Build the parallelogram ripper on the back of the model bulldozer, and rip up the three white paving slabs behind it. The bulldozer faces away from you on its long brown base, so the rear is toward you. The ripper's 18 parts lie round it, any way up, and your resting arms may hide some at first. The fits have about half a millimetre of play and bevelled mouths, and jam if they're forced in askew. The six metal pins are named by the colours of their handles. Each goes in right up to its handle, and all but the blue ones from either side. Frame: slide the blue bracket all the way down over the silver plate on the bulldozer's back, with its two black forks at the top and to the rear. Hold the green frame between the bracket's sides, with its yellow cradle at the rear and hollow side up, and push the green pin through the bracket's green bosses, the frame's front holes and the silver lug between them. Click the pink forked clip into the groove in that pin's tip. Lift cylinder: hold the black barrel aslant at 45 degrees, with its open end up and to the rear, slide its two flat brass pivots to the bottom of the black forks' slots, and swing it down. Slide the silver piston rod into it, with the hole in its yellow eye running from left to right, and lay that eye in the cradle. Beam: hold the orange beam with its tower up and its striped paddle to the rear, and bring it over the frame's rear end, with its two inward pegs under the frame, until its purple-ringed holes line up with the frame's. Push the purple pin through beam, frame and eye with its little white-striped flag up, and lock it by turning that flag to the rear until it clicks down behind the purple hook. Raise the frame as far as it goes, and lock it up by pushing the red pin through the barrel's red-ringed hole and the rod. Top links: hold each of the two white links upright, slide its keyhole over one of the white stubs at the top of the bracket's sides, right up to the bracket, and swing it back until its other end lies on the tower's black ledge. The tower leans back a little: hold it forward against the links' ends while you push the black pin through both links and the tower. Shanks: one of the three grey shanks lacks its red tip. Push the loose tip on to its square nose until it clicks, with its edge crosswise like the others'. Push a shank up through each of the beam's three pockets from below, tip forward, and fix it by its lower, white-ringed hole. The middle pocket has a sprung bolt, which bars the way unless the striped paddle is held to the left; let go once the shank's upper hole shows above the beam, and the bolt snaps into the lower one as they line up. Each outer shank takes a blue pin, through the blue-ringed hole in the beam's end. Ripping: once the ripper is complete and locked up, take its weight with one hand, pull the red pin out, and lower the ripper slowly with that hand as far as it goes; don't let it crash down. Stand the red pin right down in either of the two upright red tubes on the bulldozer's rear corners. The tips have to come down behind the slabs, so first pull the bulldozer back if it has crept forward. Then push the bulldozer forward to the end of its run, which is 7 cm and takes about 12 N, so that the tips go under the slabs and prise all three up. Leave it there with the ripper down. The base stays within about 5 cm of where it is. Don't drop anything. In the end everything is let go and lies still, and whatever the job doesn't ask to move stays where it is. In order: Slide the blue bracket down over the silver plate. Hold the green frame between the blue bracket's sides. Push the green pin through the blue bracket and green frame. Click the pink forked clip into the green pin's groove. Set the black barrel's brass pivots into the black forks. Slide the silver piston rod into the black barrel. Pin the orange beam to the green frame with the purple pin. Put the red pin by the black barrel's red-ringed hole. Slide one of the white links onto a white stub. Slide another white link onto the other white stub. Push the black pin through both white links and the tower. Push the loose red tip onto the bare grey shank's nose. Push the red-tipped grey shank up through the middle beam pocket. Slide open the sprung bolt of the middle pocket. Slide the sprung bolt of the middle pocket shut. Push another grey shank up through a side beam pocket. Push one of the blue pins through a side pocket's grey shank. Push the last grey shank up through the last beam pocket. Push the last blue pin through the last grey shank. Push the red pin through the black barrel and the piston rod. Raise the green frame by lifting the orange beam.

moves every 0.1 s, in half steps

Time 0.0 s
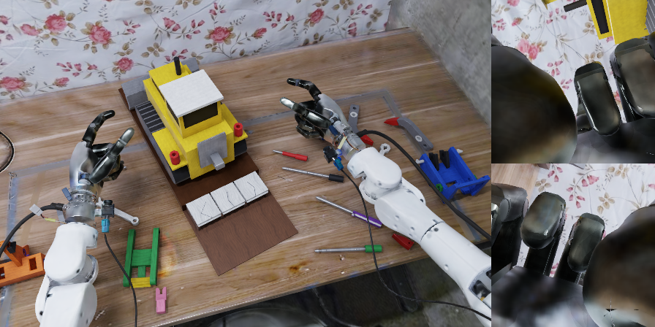C555 R521677422417457536480461410094e601657294 L437665387570472566446541574095e432656239

R516490476492504500460 L487500475500504508500
R531480453485506500460 L473500452497508516500
R540476433484506499483 L460500440497508522500
R525490451490504499500 L474500461498506514500
R525490451488504498477 L477500459498506514500
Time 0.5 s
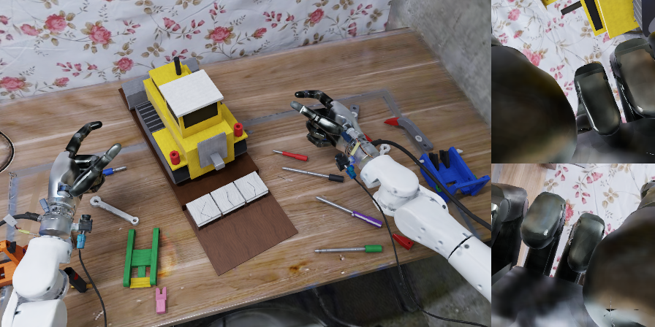C555 R528673413419461545476452416045e613655283 L431665377576482562446535576095e425652232

R535486446484506499477 L474500448499510516500
R541476435484506499492 L461500438498510520500
R527488454490504499500 L473502460498504514500
R530492457488504498500 L475500459498506514500
R544490453484508499500 L476498449497510518500
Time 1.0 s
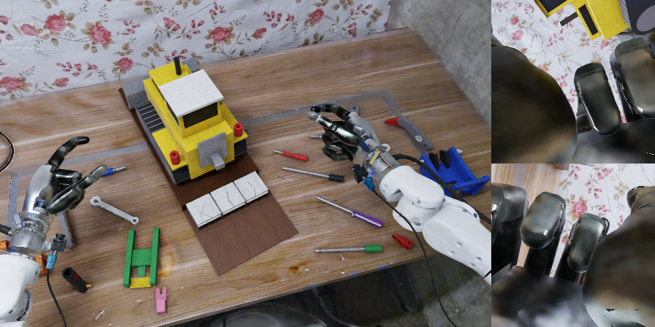C555 R536669402423467554472441424028e624651273 L425665365583494556448529580095e419646224

R553484445484508499500 L462498440498508520500
R535494461490504499500 L474498461498506512500
R540500464488504498500 L477504459498506514500
R554498462483508501500 L470502449497508518500
R564494457483508501500 L461502438497508522500
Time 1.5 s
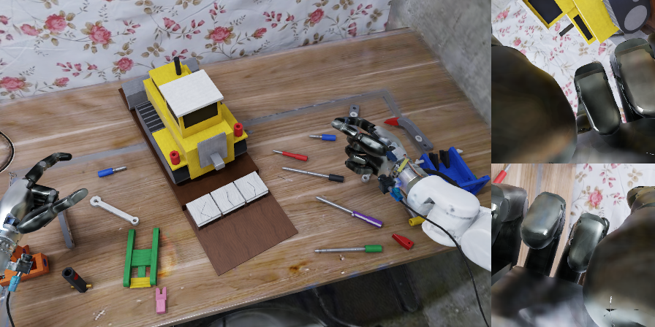C555 R548667392427474563468431434028e633644263 L418664353586507550450523583095e414639217

R541498469489504501500 L473502460498506514500
R546504474487506500500 L488504484
R559504472485508502500 L497502497
R571502467485508502500
R549504477489506501500
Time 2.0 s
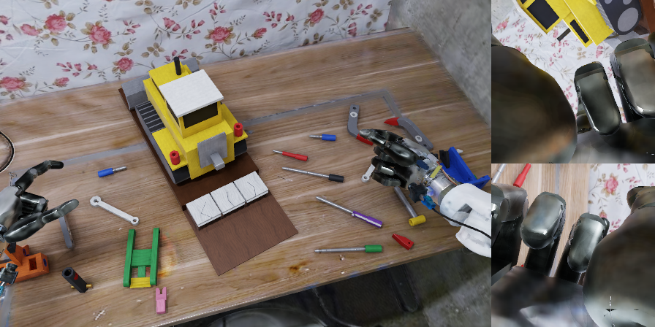C555 R560667386431480569467424445028e639638253 L416665350587511548450522584095e412636215

R549506477489506501500
R558506474484506504500
R574508470482508503500
R550504480491506501500
R550504480491506501500
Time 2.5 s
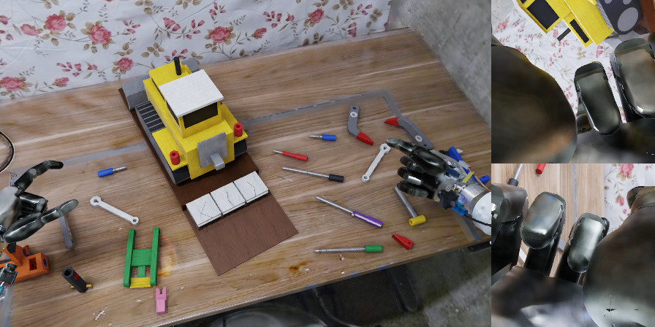C555 R573668380435486575466417455028e641633245 L416664350587512548450522584095e412636215

R558504474486506504500
R573506472486508504500
R550504482491506501500
R552508480491506503500
R563506478488506505500
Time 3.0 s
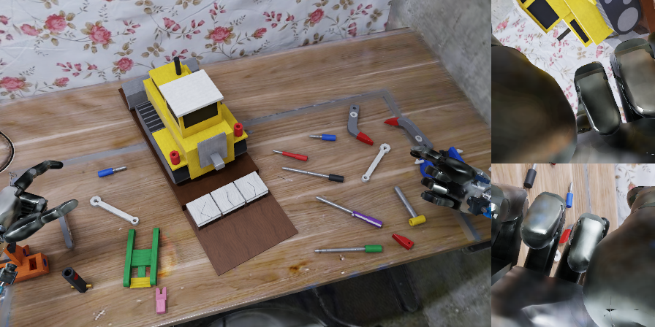C555 R586669375439491578469412465028e643628238 L416664350587512548450522584095e412636215

R579510474486508504500
R555506484491506501500
R554506481492504504500
R562506475490504505500
R580510472488508505500
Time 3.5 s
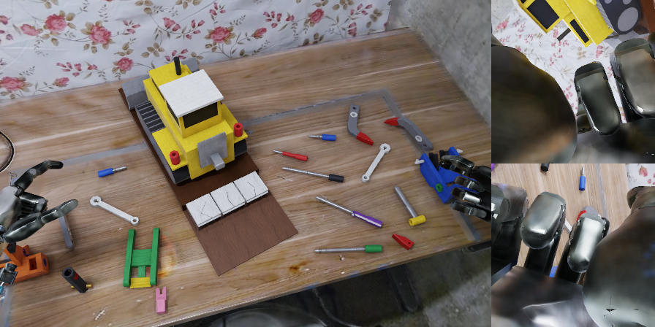C555 R600670370442495581472408474028e644623233 L416664350587512548450522584095e412636215

R554508481492506504500
R554508481492504504500
R562506475491504508500
R580508472489506507500
R556508482492504504500
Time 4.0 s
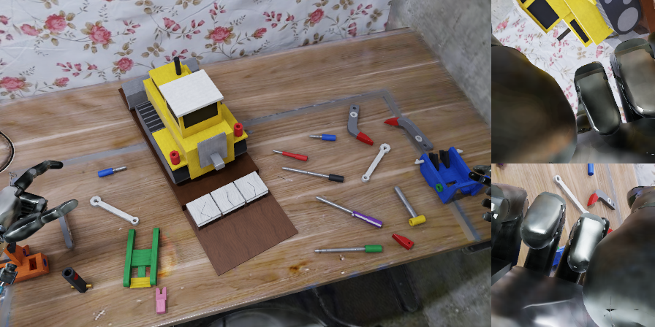C555 R614671364445497583476405481028e645619229 L416664350587512548450522584095e412636215

R555510484492504504500
R562510482491504508500
R578514478489506507500
R552510487492504504500
R549518496492504506500
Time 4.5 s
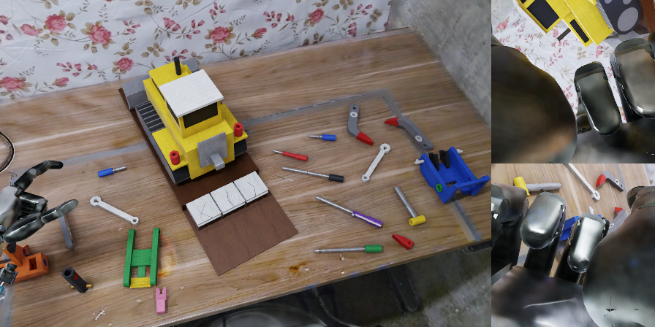C555 R627674360447500585481402488028e646616230 L416664350587512548450522584095e412636215

R555528504492502512500
R572538505490504514500
R554548521490504512500
R537556536491502510500
R521554542493500510500
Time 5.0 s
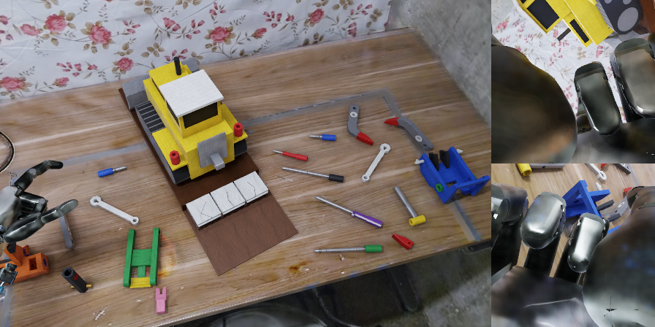C555 R639684365449501586491400496028e649616242 L416664350587512548450522584095e412636215

R513536531496500507500
R508530528496500505500
R506528527498500506500
R507528525498500506500
R506522521
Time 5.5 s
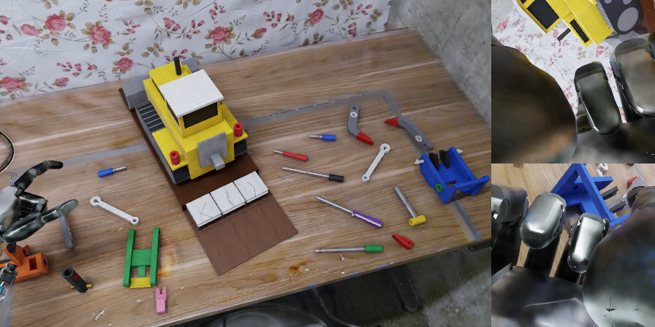C555 R641691371449500586497400498028e649618253 L416664350587512548450522584095e412636215

R505518518499500504500
R502514515
R502514513
R502512513499500502500
R503510511
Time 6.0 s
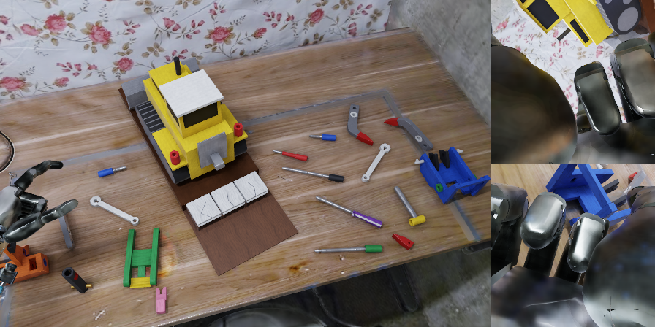C555 R642695374449500586499400499028e649620259 L416664350587512548450522584095e412636215

R505510512497500501500
R501508509
R501504504
hold
hold
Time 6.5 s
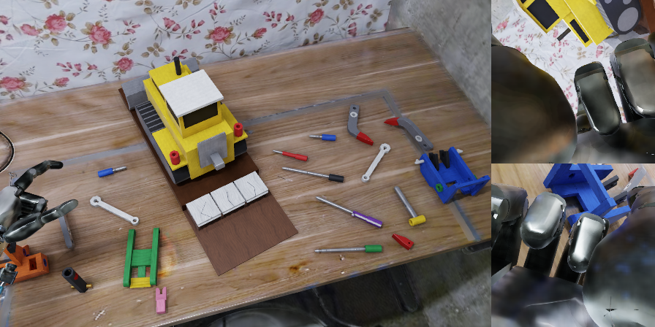C555 R642696375449500586499400500028e648620261 L416664350587512548450522584095e412636215

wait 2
R473510492
R451518483
R459512485
R466510489
R464510495
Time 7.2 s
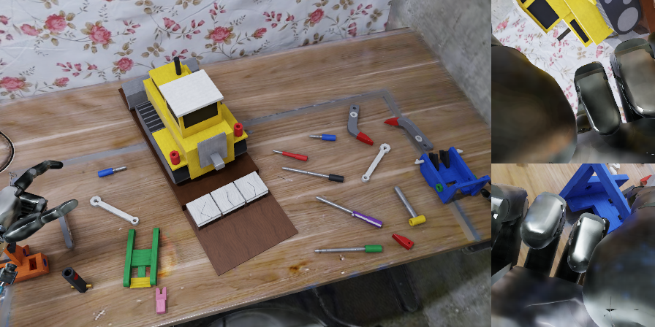C555 R634699373449501586499400500028e647623256 L416664350587512548450522584095e412636215

R460510494
R470508503
R477504512
R485500516
R487498515
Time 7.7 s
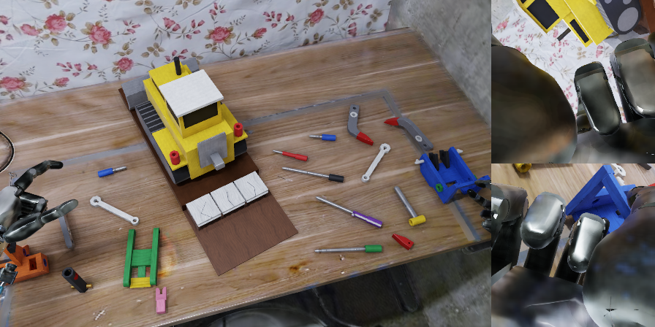C555 R628701374449501586499400501028e646626255 L416664350587512548450522584095e412636215

R491498516
R491496516
R493498517
R495500511
R500500506502500501487
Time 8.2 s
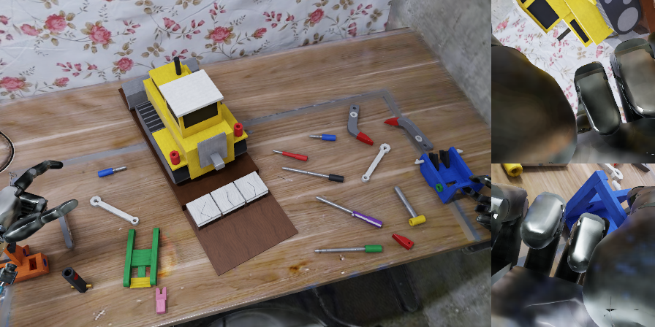C555 R626701377449500586500400500026e646626257 L416664350587512548450522584095e412636215

R505502504502500501487
R505502504500500500491
R503500503
hold
hold
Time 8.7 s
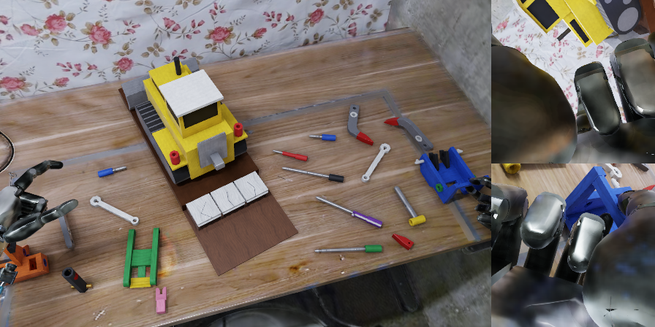C555 R627701377449500586500400500014e646626258 L416664350587512548450522584095e412636215

hold
hold
R500500500500500500487
R500500500500500500487
R500500500500500500494
R500500500500500500494
R500500500500500500494
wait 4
R500474500
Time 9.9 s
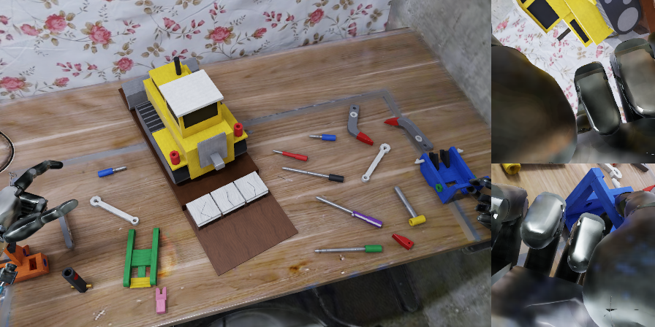C555 R627701377449500586500400500008e646626258 L416664350587512548450522584095e412636215

R500450500
R499430502
R501430503
R502458501
R500482500
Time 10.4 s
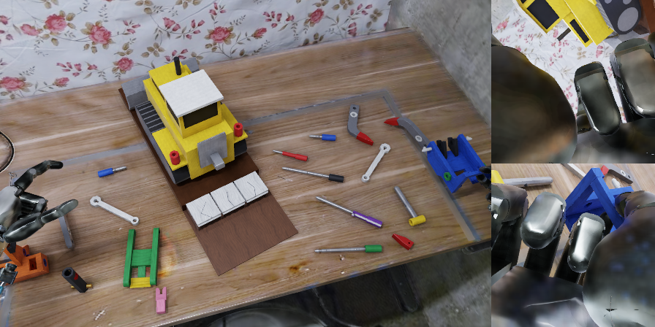C555 R627689377449500586500400500009e648622255 L416664350587512548450522584095e412636215

hold
hold
R499496502
R499496502
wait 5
R473490492505498504494 L506470500503504505470
R449482482511496505494 L512442502503508509470
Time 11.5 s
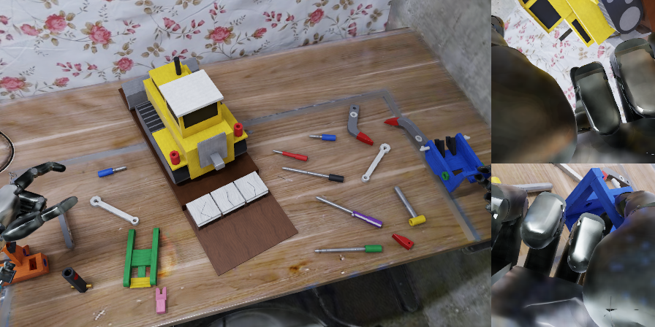C555 R624687376448497585501400497008e647623253 L416661350587513547451520585070e411635215

R434480476513494506494 L516422503505510512489
R457488483508496502494 L513450500503506509500
R457486483507496504494 L513452498503506509471
R449482482511496505494 L515444498501508511471
R434480476513496506494 L516424501504510514489
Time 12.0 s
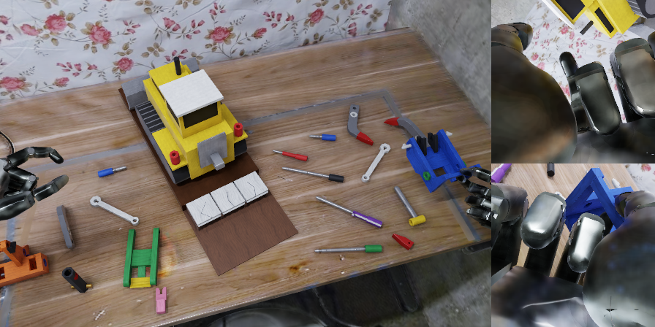C555 R611682372445487582506401488008e645627244 L419645350589520542455513589034e406626214

R453490481509496505494 L513448500503508509500
R453492481507496504494 L515452500503508509494
R445486481510496503494 L518444501503510511494
R430482474513494506494 L522424503506512514500e494486506
R453490481507496504494 L516448503503508511500e501506504
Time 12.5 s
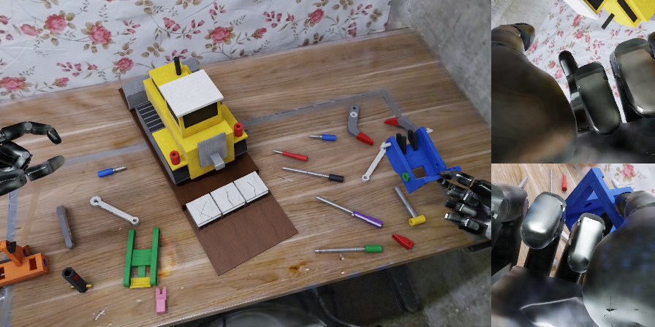C555 R597678368442477578510403479008e642630237 L423632351589528535462506592030e403620215

R453490481507496504494 L522448505505510512500
R443484480511496505494 L532444504508514515500
R429480474512494508494 L538434505509516519500
R453488481507496504494 L526460504505510512500
R453488483507496504494 L530470505504510514500e501514517
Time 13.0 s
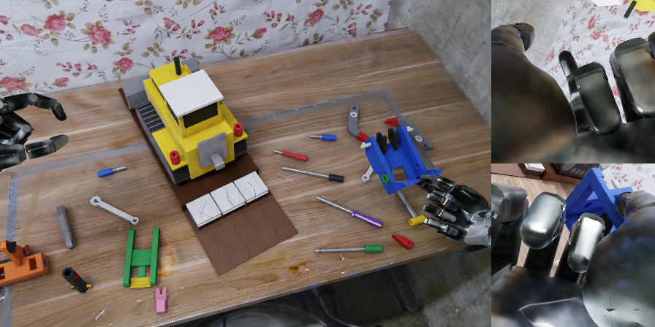C555 R585673364441469574515405472008e638633233 L429621351588538528471498596030e402617218

R443484480511496505494 L541476504505514518500e502520526
R427480473512492508494 L548454507511516518500
R453488483508496507494 L530466505507510511500
R455488484509496505494 L534482504505510512500
R443482482511496505494 L544488505505514516500e499508529
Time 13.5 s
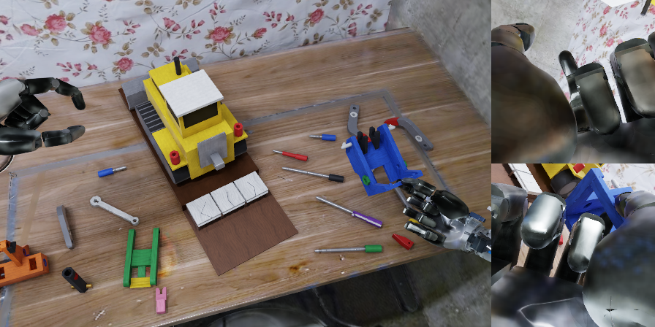C555 R573670359439460569519409464008e634636229 L438615352585548521482490598030e401618224

R426474475512494508494 L555482504506516521500e499510537
R452484485509496505494 L536482505505510512500
R454486486509496505494 L536484505507510513500
R443482482511494505494 L544492505505514516500
R426474475512492508494 L557488505507518519500
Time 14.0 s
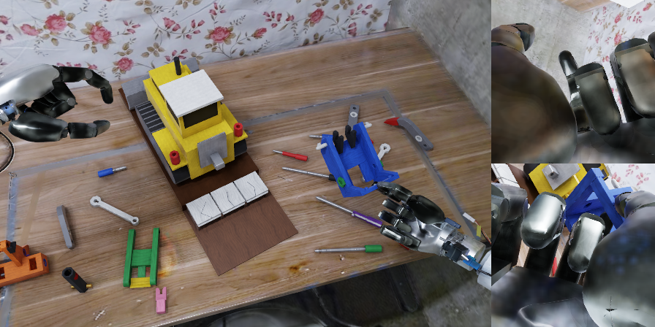C555 R561666355438452562524413457008e631639227 L447613353580558515493485599030e401618230

R452484485506496506494 L537488503507512513500
R454484486508496507494 L539488504507512513500
R443480482513496506494 L546492506505514516500
R425474477512494508494 L559486506507516519500
R450482485506496506494 L539488504505510512500
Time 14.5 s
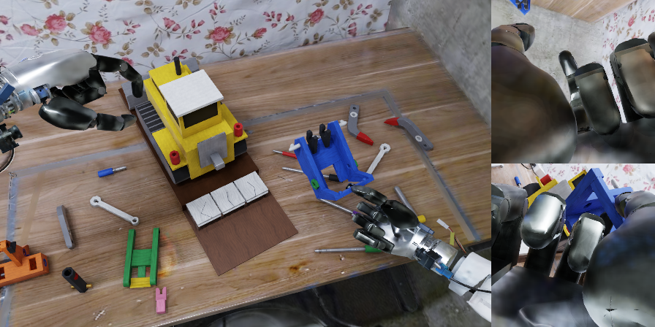C555 R546661350438444555531419451008e626643226 L458611355572569509507480598030e401617240

R452482485509496505494 L537488503505512512500
R443480482513494506494 L544492505505514516500
R428472476514492509494 L556486507509516519500
R452482485508496507494 L539488504507512511500
R452482485506496506494 L539488504505512512500
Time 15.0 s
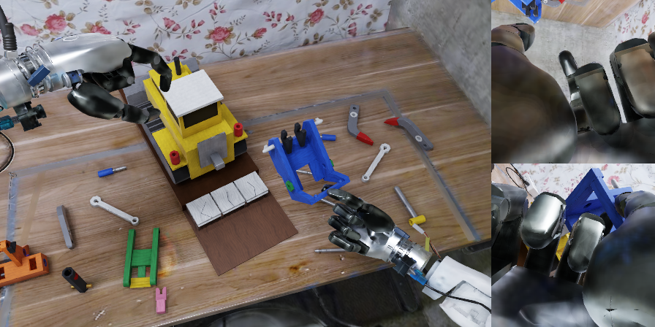C555 R534656346438437547536425445008e622646226 L467609356563577505520477595030e402616249

R441480482511496505494 L544492505505514516500
R428474476514494509494 L557486505507516519500
R452480485508496507494 L539488502505512512500
R454484486506496506494 L539488504505512512500
R445482483511496505494 L544492505507514517500
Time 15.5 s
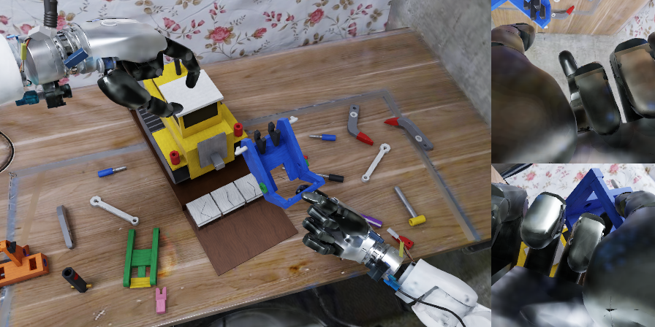C555 R521652342440430539541431440008e617650227 L477607357552585502533477592030e404614259

R429476478512492508494 L557488505509516519500
R454484486507496504494 L539490504505510512500
R480494496 L549490505505514516500
L563496507509520526500
L553492504507518517500
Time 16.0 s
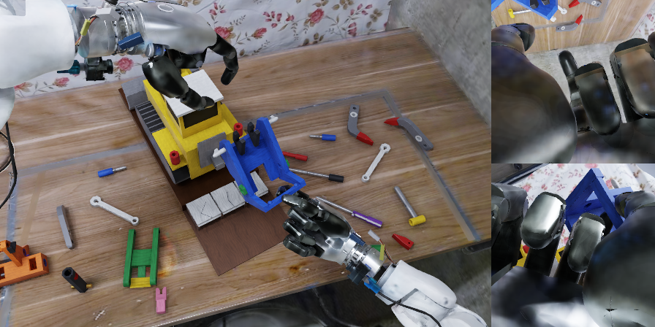C555 R514649340440427534544435438008e614653229 L489606358538592501548479585030e409610272

L551498505507516517500e514462542
L556512509509520526500e520452550
L568526504511526531500
L565536505509526532500
L551554503508522528500
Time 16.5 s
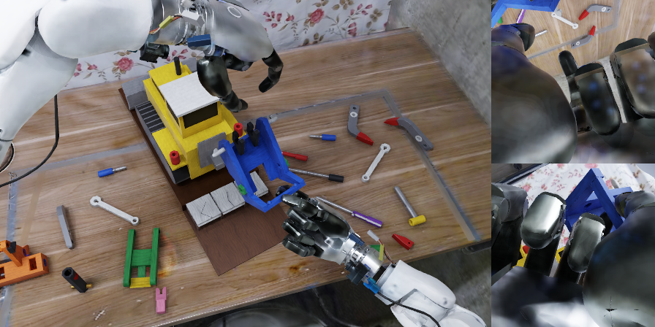C555 R514649340441427534544435438008e614653229 L502612360516599504567486573030e415602284

L541560502507520523500e521478527
L531560501504516520500e513480519
L523552501505512518500
L519540500505510512500
L515534498501510509500
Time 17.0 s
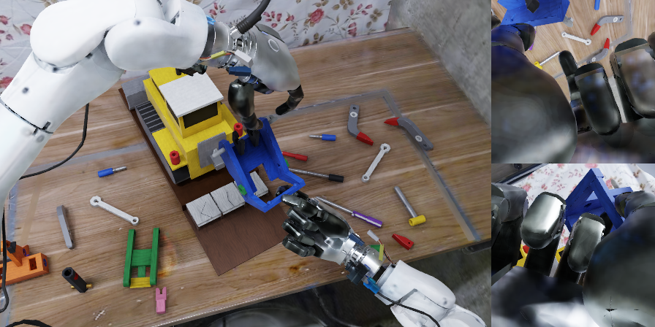C555 R514649340441427534544435438008e614653229 L508624360502600508576493564030e419600289

L513528500502508507500
L510522501503506505500e503488505
L511518499501504504500e499484504
L504516499500504506500
L506516500501504504500
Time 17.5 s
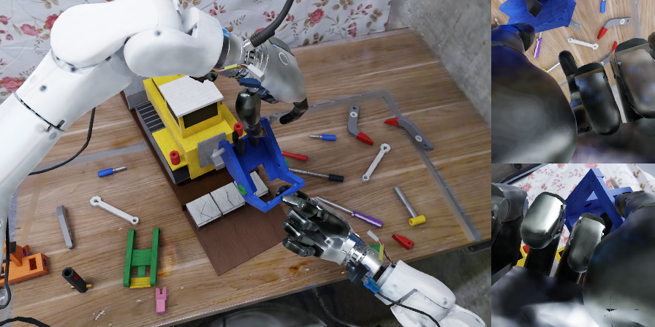C555 R514649340441427534544435438008e614653229 L509629361498600509579496561030e420598290

L508516500501504503500
L509514499501504504500
L507510498
L504506499
hold
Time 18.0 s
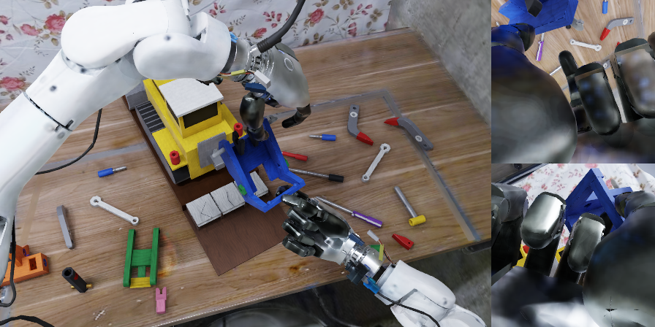C555 R514649340441427534544435438008e614653229 L510631361496599509580498559030e421599291

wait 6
L499518502501500498500
L497534503501500496500
L496536501
L499532497
L501526498
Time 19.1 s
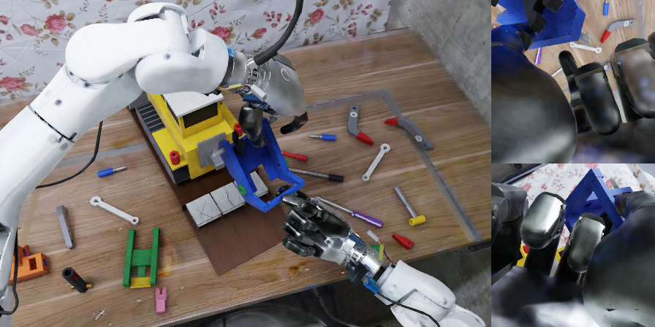C555 R514649340441427534544435438008e614653229 L510636362497599510580496559030e421602290

L501520498
L501516498
L500516500
L500518500
L498516499
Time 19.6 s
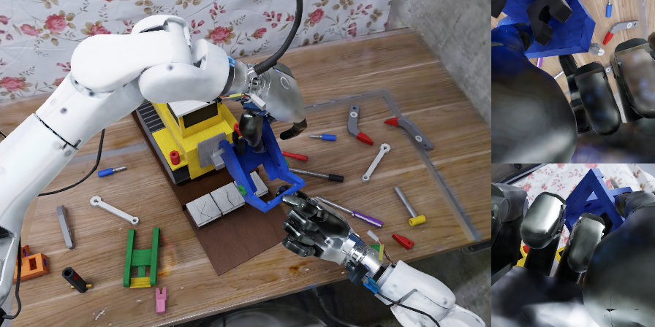C555 R514649340441427534544435438008e614653229 L510641362497599510581496559030e421604289

L501510496501500498487
L504506495501500498487
L506502495500500500492
hold
hold
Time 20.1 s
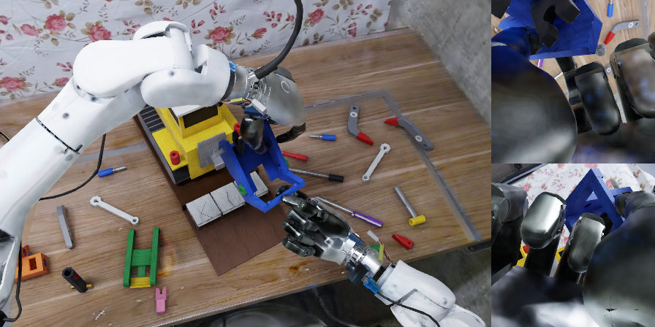C555 R514649340441427534544435438008e614653229 L511642361497599510581496559014e421605289

hold
hold
hold
L500500500500500500487
L500500500500500500487
L500500500500500500494
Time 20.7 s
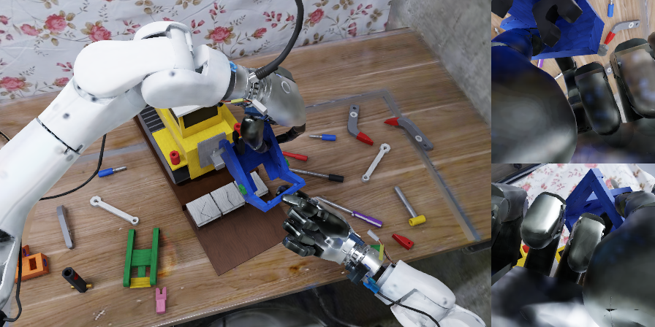C555 R514649340441427534544435438008e614653229 L511642361497599510581496559009e421605289

L500500500500500500494
L500500500500500500494
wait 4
R501500498500498500514
R501500498500500500508
R499500497500500500520
R499500496500500500516
R499498497500500500509
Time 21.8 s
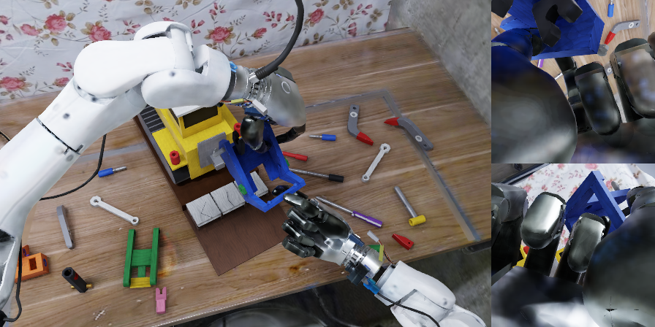C555 R513649340440427534544435438027e614653229 L511642361497599510581496559009e421605289

hold
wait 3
R516518490
R531538482
R555548490504498493500
R569542500509496486500
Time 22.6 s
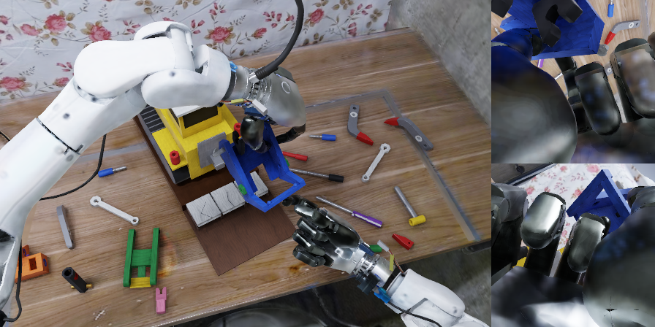C555 R520654337439427531544436437027e617650227 L511642361497599510581496559009e420605288

R552524508506498487500
R549512511508498488500 L474490488504502501494
R555504513511494485500 L449480474505502504494
R567506521514494481500 L434474469507500504494
R546506514509496486500 L456484480505500504494
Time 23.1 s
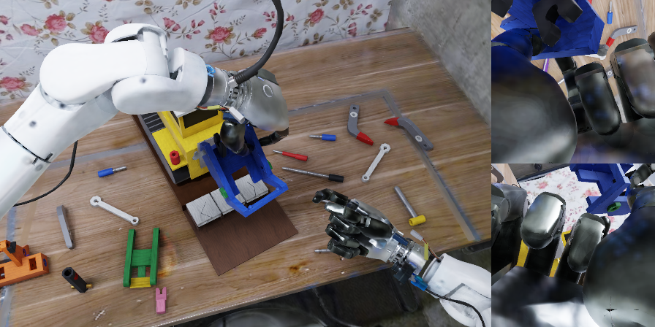C555 R533656339429432522539437433027e626646231 L502639357495599514581496558009e414603283

R545506516509496486500 L455488482507502504494
R554504515511494485500 L445486475508502507494
R566504523514494481500 L431480472510500507494
R543504515508496488500 L455486482507500504494
R549504517510496486500 L460498502512502508494
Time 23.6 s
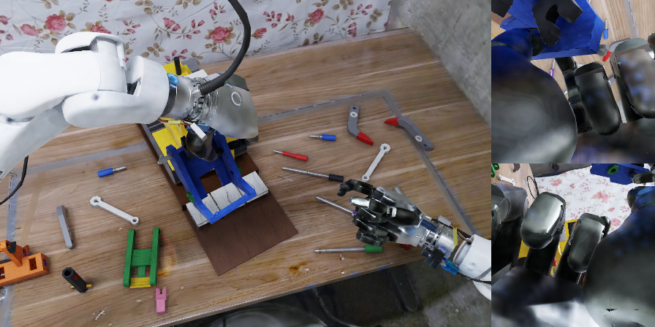C555 R543656342421439512536439429027e632641236 L490635353490597521582496557009e407601274

R564502518514494481500 L454506513519504514494
R568502523515496479500 L452508514519504514494
R568500523514494481500 L464514522519504512494
R573502522515492479500 L469522534522504515494
R568502525514494481500 L474522530519502514494
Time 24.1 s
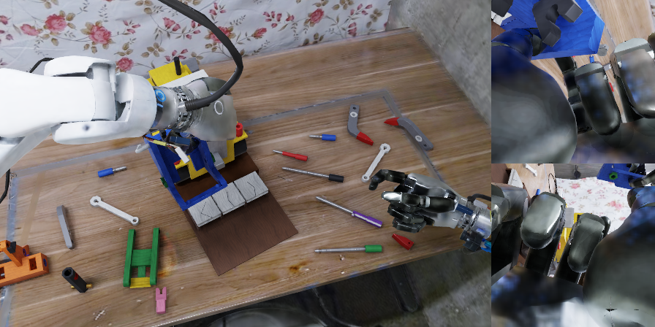C555 R559657346412452500531443424027e638636242 L480638360478589539584497554009e405603270

R568498525514494481500 L480526531517504514494
R572498524517494480500 L481530540521504515494
R568496525516496482500 L487532534517504512494
R539498516509498490500 L511540531512504508494
R514498509 L527550535512504508494
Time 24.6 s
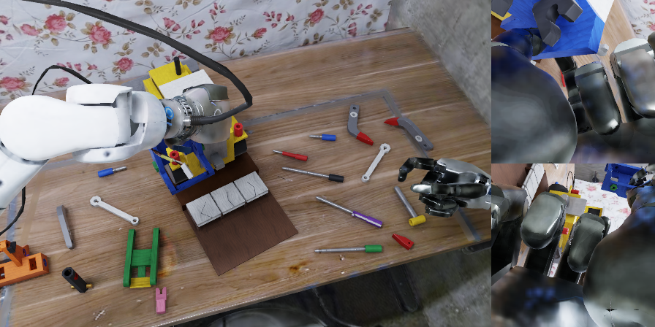C555 R571656350407463492528447420027e642633247 L477645370469578554585498552009e407608271

R503498503 L539558537510504507494
L526542518
L531540516501502503494
L535544528505500504494
L546554527503500503494e539542524
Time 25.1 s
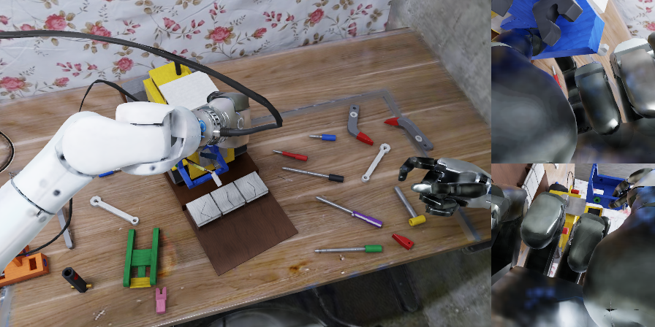C555 R571656350407464491528447420027e642633247 L484656378466573559586499551009e413615275

L535542515
L526534512500502500494
L520530517503500503494
L523530513
L522526509
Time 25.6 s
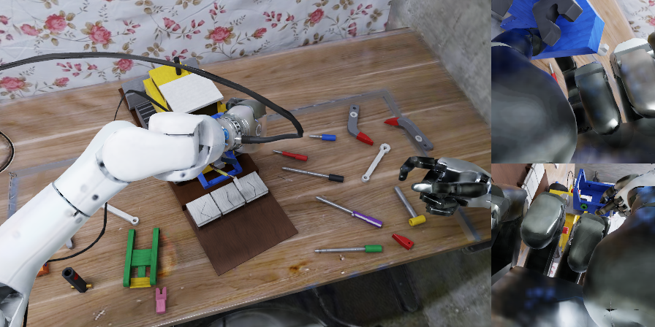C555 R572656350407464492528447420027e642633248 L490663382465571561586499551009e419620279

L514520510502502501494
L510516507
L509516505
L511514505
L511514505
